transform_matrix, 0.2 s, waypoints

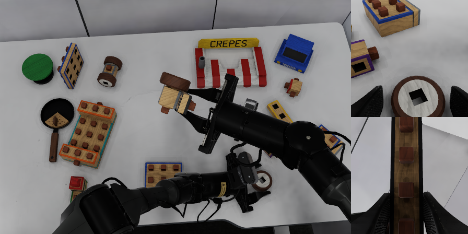R 325 -50 323, 54 80 -27, -80 39 -47, 31. L 240 -241 23, 15 -86 -49, -98 -17 1, 66. Camera 24 -13 940, 40 -2 -92, -6 -100 0
right matrix: 0.269 -0.796 0.543 0.325 -0.465 0.386 0.797 -0.050 -0.843 -0.467 -0.266 0.323; gripper: 0.031
left matrix: 0.090 -0.985 0.148 0.240 -0.481 -0.173 -0.860 -0.241 0.872 0.007 -0.489 0.023; gripper: 0.066

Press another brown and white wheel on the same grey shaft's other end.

right matrix: 0.270 -0.796 0.542 0.325 -0.464 0.386 0.797 -0.050 -0.844 -0.467 -0.265 0.322; gripper: 0.000
left matrix: 0.083 -0.986 0.147 0.240 -0.497 -0.169 -0.851 -0.241 0.864 -0.002 -0.504 0.019
